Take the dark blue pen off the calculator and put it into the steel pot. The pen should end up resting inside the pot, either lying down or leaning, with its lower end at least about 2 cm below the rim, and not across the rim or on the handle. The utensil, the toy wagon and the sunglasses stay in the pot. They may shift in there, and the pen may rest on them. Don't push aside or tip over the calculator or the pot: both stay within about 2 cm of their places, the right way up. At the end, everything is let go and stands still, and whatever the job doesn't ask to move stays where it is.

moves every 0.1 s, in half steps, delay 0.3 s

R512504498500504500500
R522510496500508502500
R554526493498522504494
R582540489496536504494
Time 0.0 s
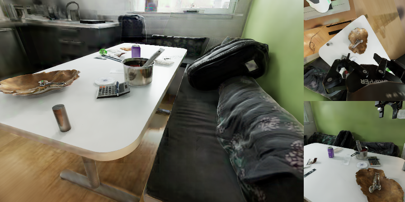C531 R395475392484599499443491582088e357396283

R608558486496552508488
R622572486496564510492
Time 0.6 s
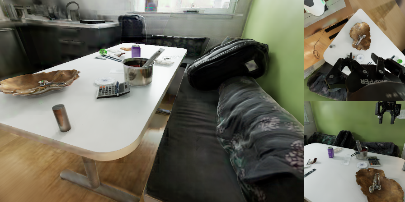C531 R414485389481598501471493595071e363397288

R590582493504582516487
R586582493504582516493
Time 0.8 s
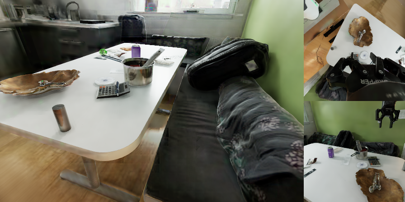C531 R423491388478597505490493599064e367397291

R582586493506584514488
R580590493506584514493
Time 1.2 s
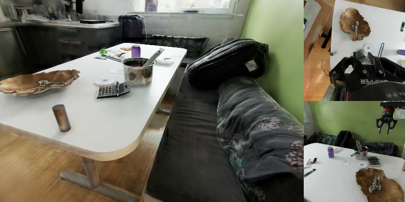C531 R439506386476595517535492593046e375399296

R572602491510582514490
R572608491510582512494
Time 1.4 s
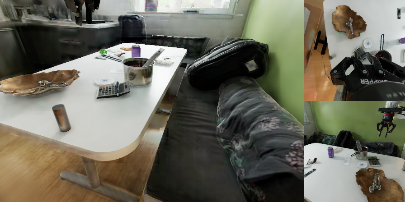C531 R443511386477595522549492587041e378400297

R568616491510582510494
R564622491510580510500
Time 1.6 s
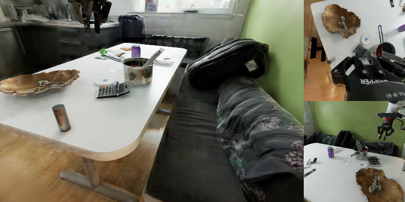C531 R449518386479593529566492574035e381402299

R554626491510574508500
R550630491510568508500
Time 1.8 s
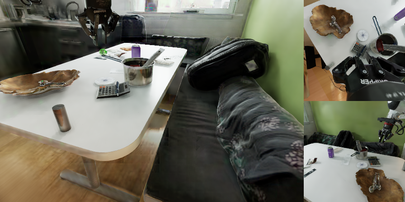C531 R454527385483592535580492559030e385404302

R538622495508554506500
R530614496506540504500
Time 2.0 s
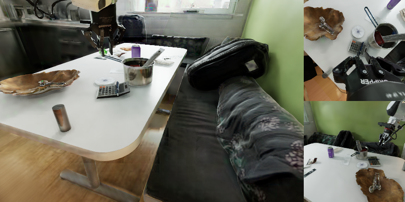C531 R460539385490590542592492538029e391407306

R524594502506524502500
R522576508506514500500
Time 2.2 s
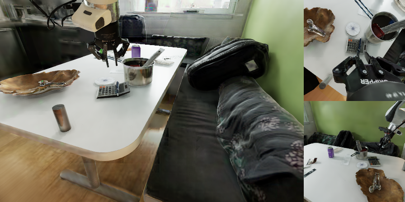C531 R462546384494590543596493527029e394410309

R522552512506508498500
R520534512504504498500
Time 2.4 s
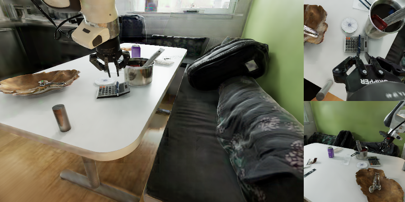C531 R462555383497590544598494520029e398414312

R518516510
R514504510
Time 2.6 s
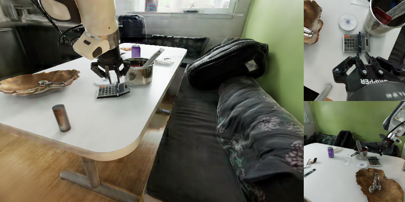C531 R463560383497590544598494518029e401416314

R512498508
R510496508
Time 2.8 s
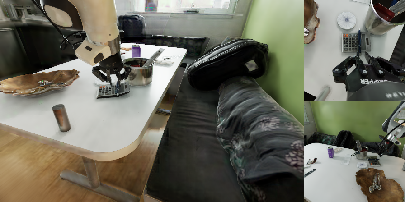C531 R463562383497590544598494518029e403418315

R510496506
R510498506
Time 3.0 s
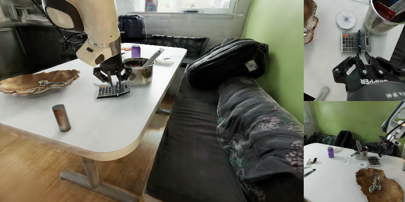C531 R464562383497590544598494518029e403418315

R508498504
R506500502
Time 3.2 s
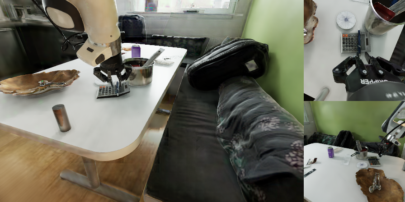C531 R464562384498589545598494517029e403418315

hold
hold
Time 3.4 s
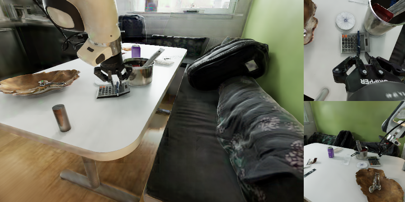C531 R464562384498589545598493517029e403418315

hold
hold
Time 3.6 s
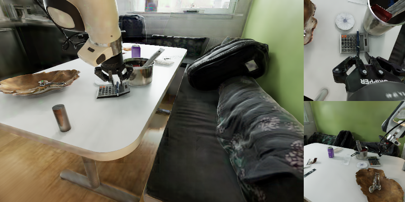C531 R465562384498589546598493517029e403419315

hold
hold
